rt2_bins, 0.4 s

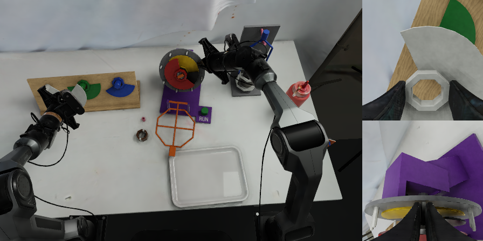R 525 -85 184, 49 51 -70, -49 -50 -71, 5. L 422 380 140, 85 5 -53, -46 -43 -78, 42. Camera -5 -8 871, 42 0 -91, -2 -100 -1

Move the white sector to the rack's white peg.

0 128 128 128 128 128 128 255 127 166 128 128 128 128 178
